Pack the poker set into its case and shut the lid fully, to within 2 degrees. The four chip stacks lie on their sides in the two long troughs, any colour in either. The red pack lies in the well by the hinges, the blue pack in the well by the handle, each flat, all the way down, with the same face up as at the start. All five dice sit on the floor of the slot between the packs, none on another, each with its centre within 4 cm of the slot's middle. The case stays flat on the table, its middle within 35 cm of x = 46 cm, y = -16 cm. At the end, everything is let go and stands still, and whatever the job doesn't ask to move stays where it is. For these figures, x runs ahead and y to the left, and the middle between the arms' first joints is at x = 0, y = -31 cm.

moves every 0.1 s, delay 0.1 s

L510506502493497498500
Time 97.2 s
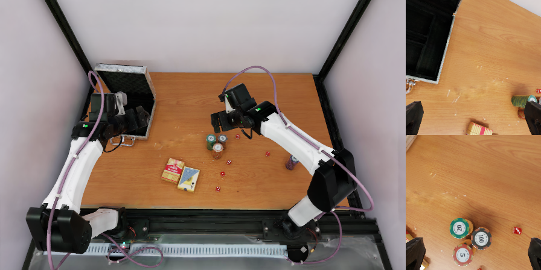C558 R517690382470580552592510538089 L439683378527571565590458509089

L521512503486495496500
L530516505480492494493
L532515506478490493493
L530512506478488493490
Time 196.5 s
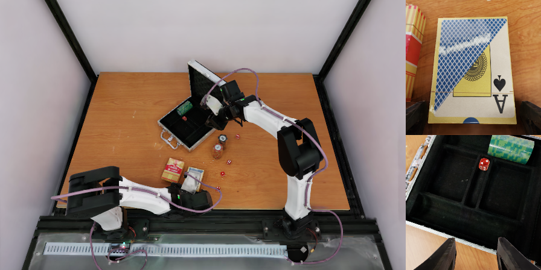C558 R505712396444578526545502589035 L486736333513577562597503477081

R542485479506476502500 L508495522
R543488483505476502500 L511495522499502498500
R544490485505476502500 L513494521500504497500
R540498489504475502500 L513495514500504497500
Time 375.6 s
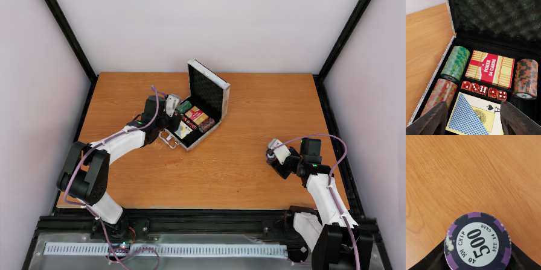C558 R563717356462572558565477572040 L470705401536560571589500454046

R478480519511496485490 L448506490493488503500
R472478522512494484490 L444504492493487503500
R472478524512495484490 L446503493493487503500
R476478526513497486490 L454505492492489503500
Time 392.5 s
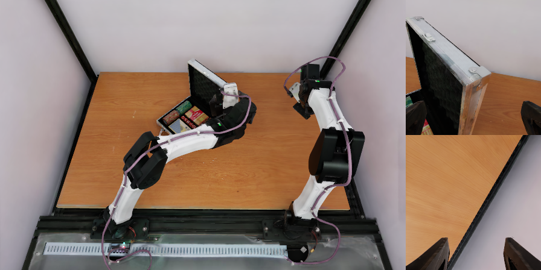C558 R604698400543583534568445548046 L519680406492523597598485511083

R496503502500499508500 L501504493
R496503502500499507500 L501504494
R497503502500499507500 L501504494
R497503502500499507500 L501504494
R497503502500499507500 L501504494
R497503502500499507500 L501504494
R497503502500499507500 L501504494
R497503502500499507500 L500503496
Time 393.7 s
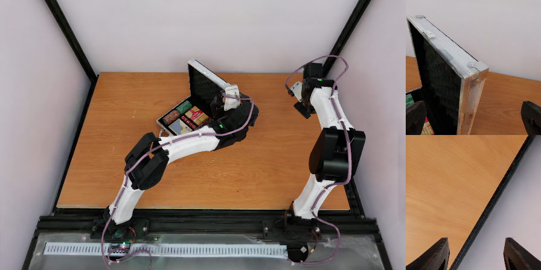C558 R604698401539586534571449548046 L520681404491522597598484512083

R497501500 L498501500
R497501500 L498501500
R498501500 L498502500
R498501500 L498502500
R498501500 L498502500
R498501500 L498502500
R498501500 L499501500
R498501500 L499502500
hold
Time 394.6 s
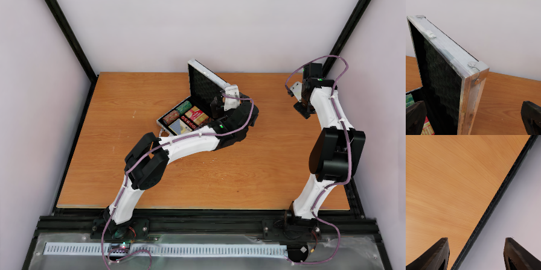C558 R604699401538586534571449548046 L520681404491522597598485513083

hold
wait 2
L498503510
L498504519
L497507530
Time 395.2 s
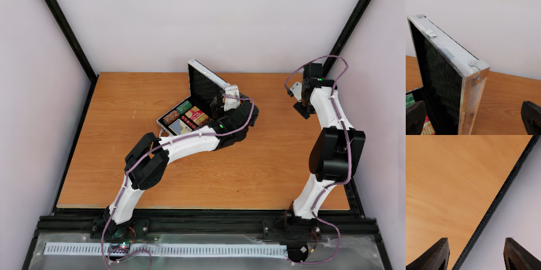C558 R603699401537586534572450549046 L520682404491522597598485513083

L496507540
L495505539
L498501534
L495496513503501494500
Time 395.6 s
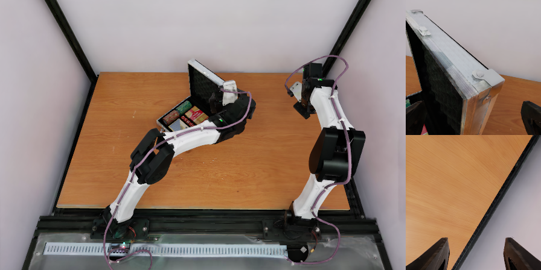C558 R603699401537586534572450549046 L518686414487523596598487516083

L492492497505499488500
L484493484507496482500
L475490476508494476500
L469479473511491470496
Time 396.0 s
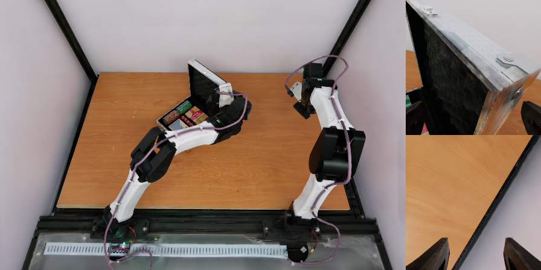C558 R603699401537586534572450549046 L514693414486525596597483519083

L469471471513490465500
L468475471513489464495
L466482472512489464500
L466491473511490464500
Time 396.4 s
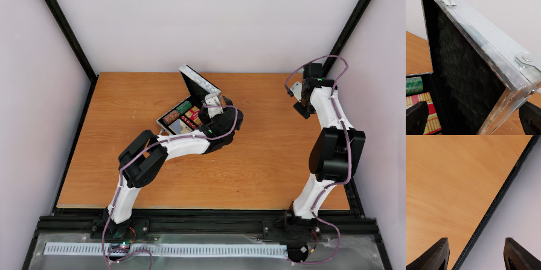C558 R603699401537586534572450549046 L506693405484522596588460524079

L466496473510491464500
L467501474509493464500
L470505475509495464500
L474509476508497464500
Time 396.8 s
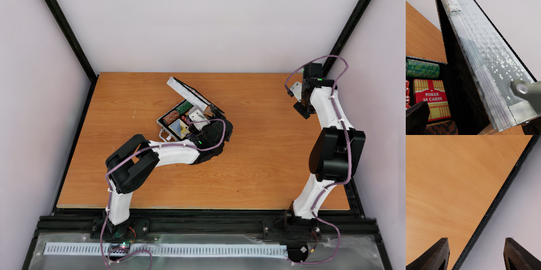C558 R603699401537586534572450549046 L496697397482522596572437528078

L478512477508499464500
L481516478508502463494
L485518480508504463494
L490517483509506463495
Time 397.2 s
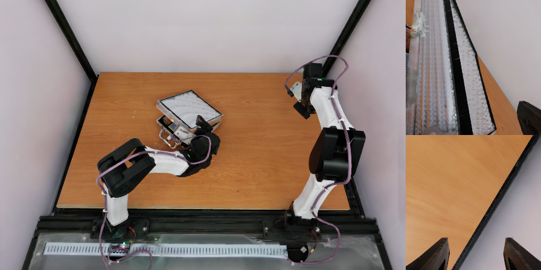C558 R603699401537586534572450549046 L487707389484523596553420528075

L494516486509508463500
L499511491509508467500
L502512494507508472500
L506503493506507479500
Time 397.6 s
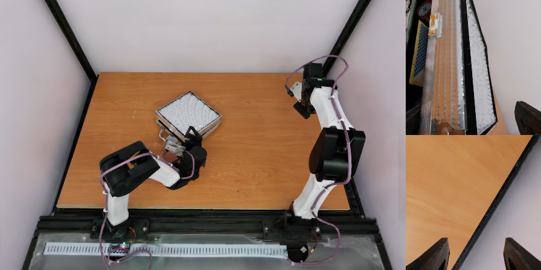C558 R603699401537586534572450549046 L482716384493522597531408523072

L506494490505506484500
L506489483504505489500
L505490476503504493500
L505487471503503494500
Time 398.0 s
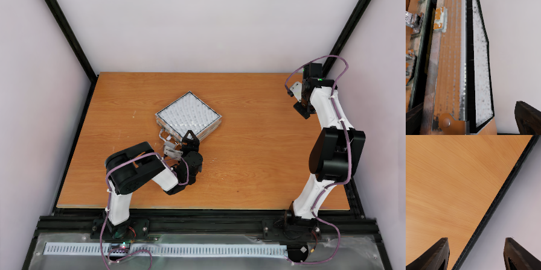C558 R603699401537586534572450549046 L483719381498520598521404520072

L501484472503502495500
L498483477503500495500
L496484482503499496500
L495483482502499497500
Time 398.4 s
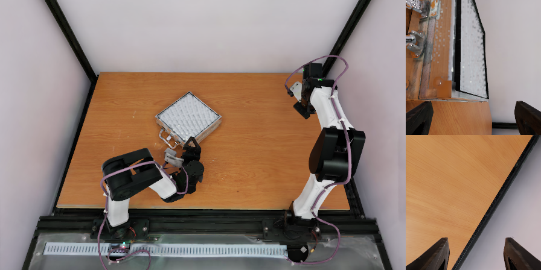C558 R603699401537586534572450549046 L485716373501518598518403518072

L493483479
L493486484
L493491490
L492500496499499503500
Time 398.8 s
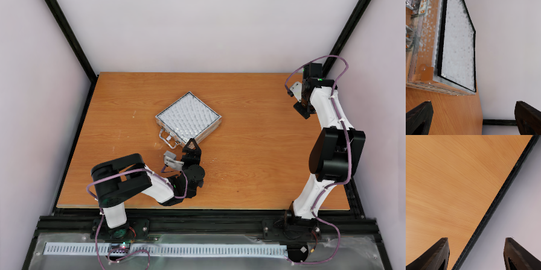C558 R603699401537586534572450549046 L486710368502516599514402516072

L492504497499499504500
L493503497499500503500
L494502497
L494502497
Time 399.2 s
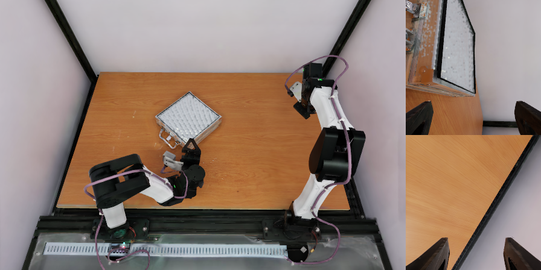C558 R603699401537586534572450549046 L485710368501516599515402516072

L495502497
L495502497
L495502497
L495502498
L495502497
L495502497
L495502497
L495502497
L495501498
L496501498
L498498499
L499497499
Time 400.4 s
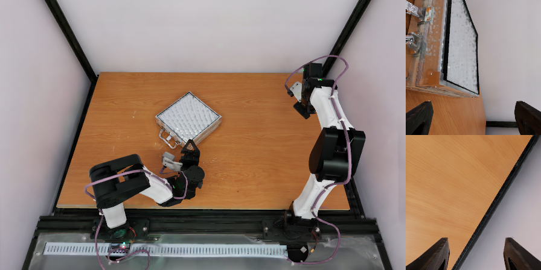C558 R603699401537586534572450549046 L484712367501517599517403517072

L499497499
L499497499
L499497499
L499497499
L499498499
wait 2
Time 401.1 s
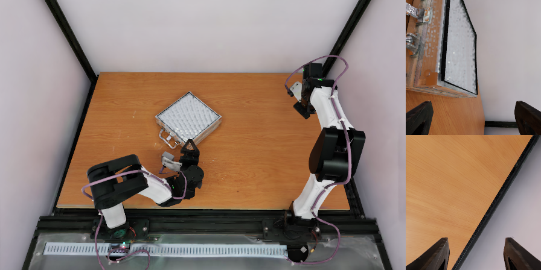C558 R603699401537586534572450549046 L484711367501517599516403517072

hold
hold
hold
hold
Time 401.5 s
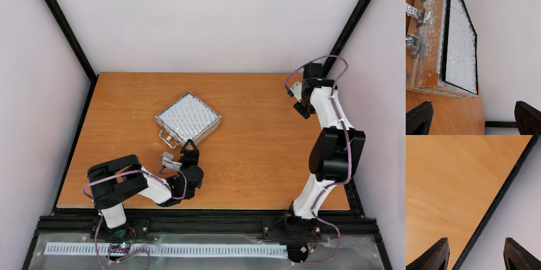C558 R603699401537586534572450549046 L484711367501517599516403517072

hold
hold
hold
hold
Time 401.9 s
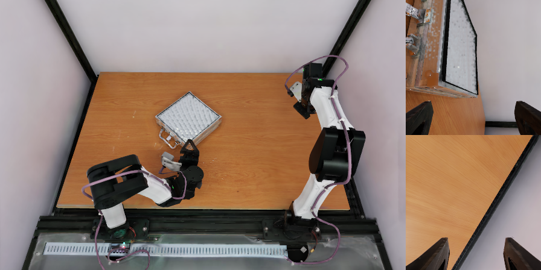C558 R603699401537586534572450549046 L483711367501517599516403517072

hold
hold
hold
hold
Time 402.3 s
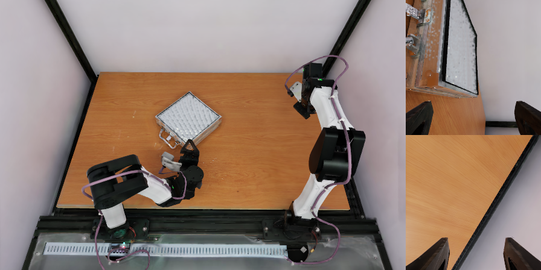C558 R603699401537586534572450549046 L484711367501517599517403517072

done
